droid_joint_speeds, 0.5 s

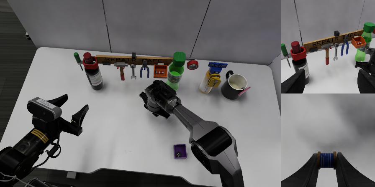R joints 40 132 -102 -5 62 78, 371 -19 64, 11 1 -99, -60 -80 -7, 21. L joints -23 38 -36 3 21 -3, 244 217 342, 88 -33 -34, -35 -94 0, 68. Camera -4 -7 938, 46 5 -89, 12 -99 0

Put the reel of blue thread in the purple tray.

[0.00, -0.07, 0.04, 0.00, 0.05, -0.08, 0.90, 0.00, 0.00, 0.00, 0.00, 0.00, 0.00, 0.31]
